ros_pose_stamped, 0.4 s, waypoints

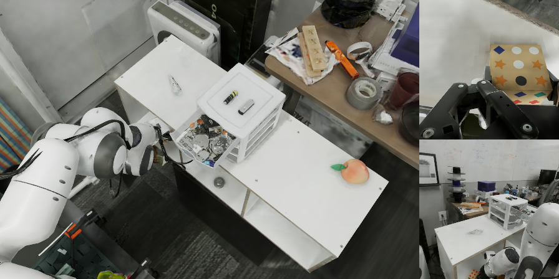R 616 298 31, 47 23 -85, -45 89 -1, 59. Camera 215 -326 1333, 35 31 -89, 67 -75 0
pose: {position: {x: 0.6159, y: 0.2977, z: 0.0309}, orientation: {x: -0.222, y: 0.936, z: 0.059, w: 0.267}}
gripper: {position: 0.0585}

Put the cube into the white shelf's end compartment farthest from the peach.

pose: {position: {x: 0.6224, y: 0.3007, z: 0.0348}, orientation: {x: -0.212, y: 0.936, z: 0.060, w: 0.275}}
gripper: {position: 0.0186}
